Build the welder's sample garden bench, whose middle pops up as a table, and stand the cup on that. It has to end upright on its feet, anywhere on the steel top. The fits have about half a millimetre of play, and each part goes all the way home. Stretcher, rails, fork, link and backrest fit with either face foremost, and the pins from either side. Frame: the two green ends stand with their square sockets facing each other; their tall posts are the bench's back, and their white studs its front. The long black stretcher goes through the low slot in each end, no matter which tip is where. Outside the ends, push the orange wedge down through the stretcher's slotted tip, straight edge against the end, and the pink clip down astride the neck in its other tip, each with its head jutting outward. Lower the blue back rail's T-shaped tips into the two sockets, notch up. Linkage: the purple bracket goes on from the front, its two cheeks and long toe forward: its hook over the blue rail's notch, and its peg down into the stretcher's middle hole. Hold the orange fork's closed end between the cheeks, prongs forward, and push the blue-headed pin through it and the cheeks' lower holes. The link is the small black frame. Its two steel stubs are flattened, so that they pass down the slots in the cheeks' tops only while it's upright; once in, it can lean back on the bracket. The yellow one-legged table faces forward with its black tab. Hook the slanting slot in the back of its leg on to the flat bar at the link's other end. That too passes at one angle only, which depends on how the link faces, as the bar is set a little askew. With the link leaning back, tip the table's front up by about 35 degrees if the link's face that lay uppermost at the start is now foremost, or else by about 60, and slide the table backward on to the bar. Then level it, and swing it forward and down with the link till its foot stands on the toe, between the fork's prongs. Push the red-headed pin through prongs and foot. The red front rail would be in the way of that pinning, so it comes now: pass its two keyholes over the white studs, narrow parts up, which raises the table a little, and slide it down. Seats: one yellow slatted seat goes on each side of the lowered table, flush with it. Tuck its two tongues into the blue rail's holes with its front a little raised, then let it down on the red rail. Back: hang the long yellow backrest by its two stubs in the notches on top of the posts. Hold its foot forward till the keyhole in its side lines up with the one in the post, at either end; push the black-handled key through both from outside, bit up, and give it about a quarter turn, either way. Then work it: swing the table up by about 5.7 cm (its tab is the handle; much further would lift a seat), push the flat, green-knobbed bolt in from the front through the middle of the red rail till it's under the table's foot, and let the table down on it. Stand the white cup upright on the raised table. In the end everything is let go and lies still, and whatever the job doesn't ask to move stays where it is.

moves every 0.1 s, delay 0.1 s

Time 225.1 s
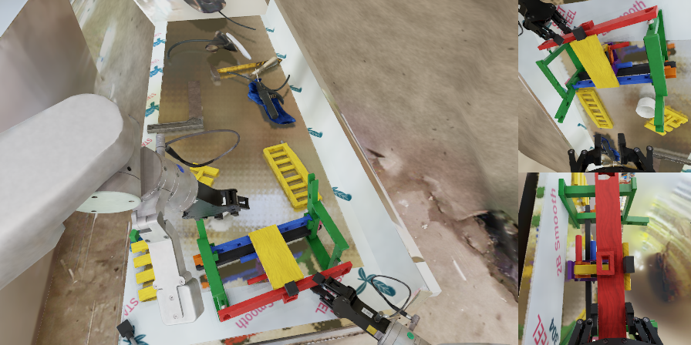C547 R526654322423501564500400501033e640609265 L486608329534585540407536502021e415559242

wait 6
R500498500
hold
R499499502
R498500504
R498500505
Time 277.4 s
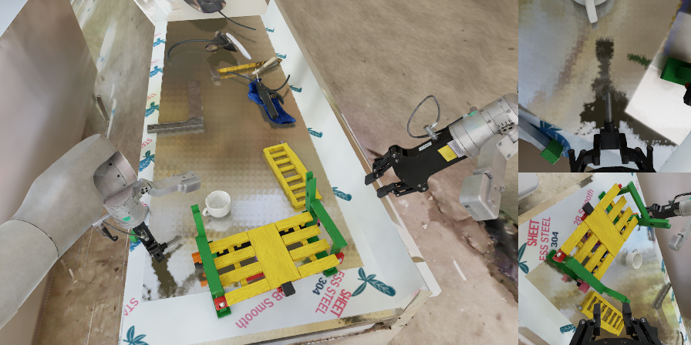C547 R548607343435576506429437531027e628567271 L440667345507600505563500423024e421582267

L501506500
L501506500
L501507500
L501506500
L501503500
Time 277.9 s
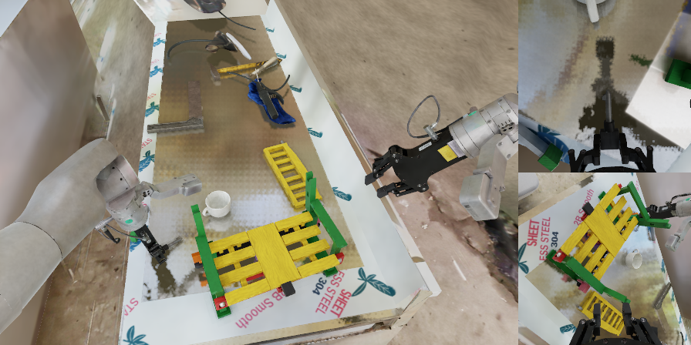C547 R548607343435576506429437531027e628567271 L440670345507600505564500423024e421583268

hold
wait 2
L500500500500500501514
L500500500500500501512
L500500499500500500510
hold
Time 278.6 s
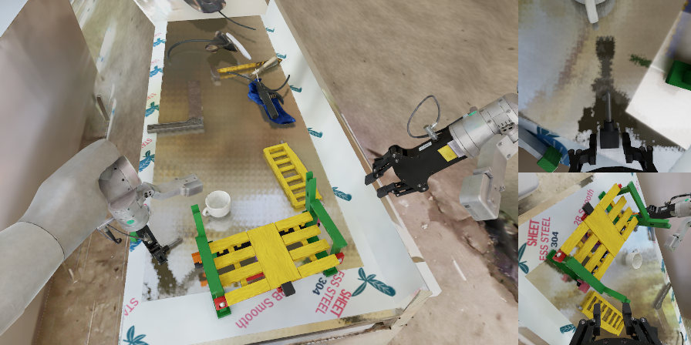C547 R548607343435576506429437531027e628567271 L440670345506600505564500423034e421583268

hold
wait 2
R498503504498504502508 L499493500
R497507508497508504508 L499486500
R496514513495512505506 L497483500501502495500
R496518516493515506500 L496484498502503490500
